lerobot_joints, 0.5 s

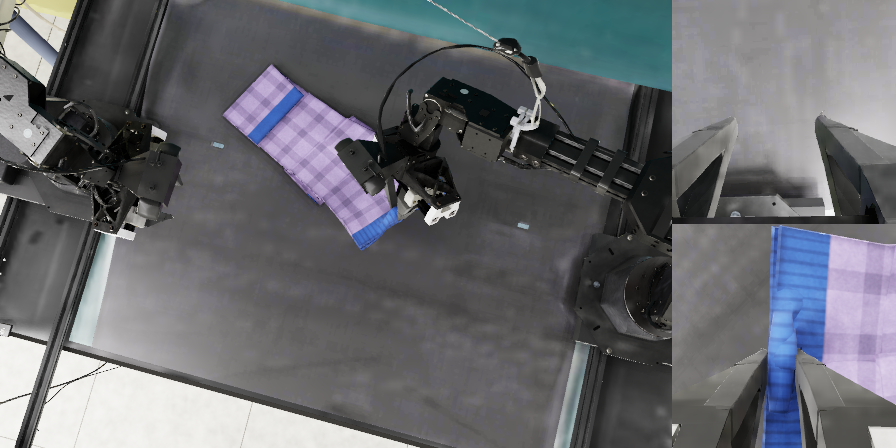R joints -17 18 -2 31 84 -66, 19 -50 171, -53 3 -85, 63 68 -37, 11. L joints -24 -47 52 11 63 -26, -50 276 183, 0 -42 -91, -100 2 -1, 43. Camera -161 1 1061, 15 4 -99, 25 -97 0
{"right_j1.pos": -17.1, "right_j2.pos": 18.1, "right_j3.pos": -2.4, "right_j4.pos": 31.1, "right_j5.pos": 83.9, "right_j6.pos": -65.5, "right_grip.pos": 18, "left_j1.pos": -24.3, "left_j2.pos": -47.3, "left_j3.pos": 52.1, "left_j4.pos": 10.9, "left_j5.pos": 62.7, "left_j6.pos": -26.4, "left_grip.pos": 70}

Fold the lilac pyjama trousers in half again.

{"right_j1.pos": -6.0, "right_j2.pos": 6.8, "right_j3.pos": -8.1, "right_j4.pos": 37.8, "right_j5.pos": 88.2, "right_j6.pos": -32.8, "right_grip.pos": 0, "left_j1.pos": -24.3, "left_j2.pos": -47.3, "left_j3.pos": 52.1, "left_j4.pos": 10.9, "left_j5.pos": 62.7, "left_j6.pos": -26.4, "left_grip.pos": 70}
